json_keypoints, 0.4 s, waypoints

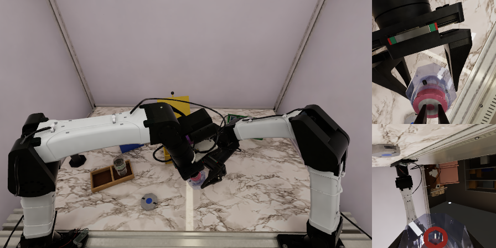R 157 -42 134, -65 71 -27, -75 -65 11, 61. L 152 -30 179, 12 -32 -94, -90 -43 3, 13. Camera -163 4 643, 76 -1 -65, 0 -100 2
{"right": {"points": [235.4, -127.1, 166.6, 187.7, -15.7, 129.9, 126.8, -68.3, 138.4]}, "left": {"points": [136.8, 8.7, 292.1, 137.0, -36.6, 179.8, 166.4, -22.6, 178.9]}}

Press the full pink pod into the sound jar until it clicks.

{"right": {"points": [234.6, -127.6, 166.8, 171.1, -29.6, 133.0, 141.3, -55.4, 137.4]}, "left": {"points": [136.7, 2.3, 271.2, 137.3, -43.6, 159.2, 165.9, -30.0, 158.3]}}
